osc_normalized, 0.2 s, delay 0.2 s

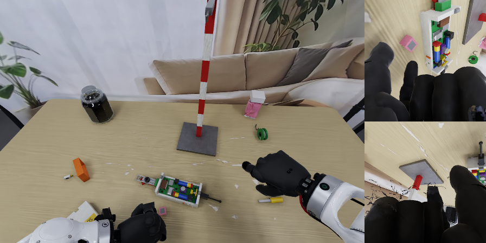R 354 -209 179, 7 38 -92, -95 -25 -17, 30, tips 8 -129 203, 18 -159 194, -4 -128 129, 4 -129 100, 23 -132 101. L 276 88 61, 33 5 -94, 24 -97 4, 30, tips -17 140 196, -4 172 188, -21 139 96, -6 135 87, 10 128 81. Camera 161 -12 621, 68 1 -74, 0 -100 -1

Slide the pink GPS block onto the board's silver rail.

[-0.013, -0.035, 0.018, 0.000, 0.000, 0.000, 0.30, 0.000, 0.000, 0.000, 0.000, 0.000, 0.000, 0.000, 0.000, 0.000, 0.000, 0.000, 0.000, 0.000, 0.000, 0.000, -0.008, -0.016, -0.011, 0.010, -0.007, -0.031, 0.36, 0.000, 0.000, 0.000, 0.000, 0.000, 0.000, 0.000, 0.000, 0.000, 0.000, 0.000, 0.000, 0.000, 0.000, 0.000]
